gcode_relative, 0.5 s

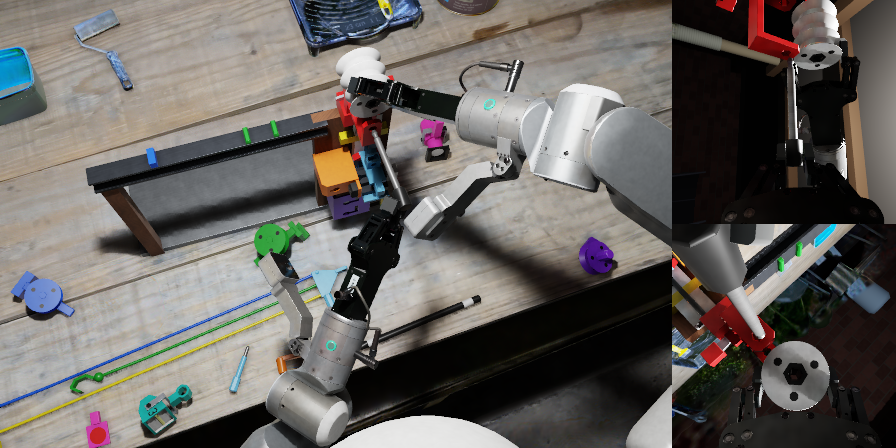R 508 -146 448, 72 48 -50, 3 70 71, 56. L 383 -123 395, 68 -64 37, 0 50 86, 15. Camera 119 34 1067, 37 -12 -92, -31 -95 0

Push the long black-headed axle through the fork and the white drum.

T1 G91 G1 X0.2 Y0.5 Z-3.5 A-0.2 B0.0 C-0.1 S15.1
T2 G91 G1 X0.0 Y0.0 Z0.0 A0.0 B0.0 C0.0 S0.0
